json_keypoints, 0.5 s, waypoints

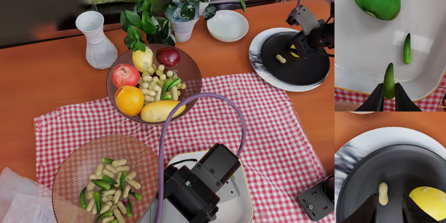R 399 -546 85, 54 3 -84, 18 -98 9, 26. L 144 -52 90, 0 -14 -99, -100 9 -2, 11. Camera 117 25 698, 38 -19 -91, -45 -89 0
{"right": {"points": [334.3, -548.8, 185.8, 395.1, -523.3, 83.0, 403.5, -567.9, 87.0]}, "left": {"points": [143.2, -35.7, 209.1, 128.1, -50.5, 90.0, 159.1, -53.4, 90.4]}}

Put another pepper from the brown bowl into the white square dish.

{"right": {"points": [335.6, -549.2, 185.9, 395.0, -522.9, 82.5, 403.7, -567.0, 86.1]}, "left": {"points": [144.9, -53.5, 153.8, 130.1, -59.6, 34.2, 155.1, -65.7, 34.2]}}
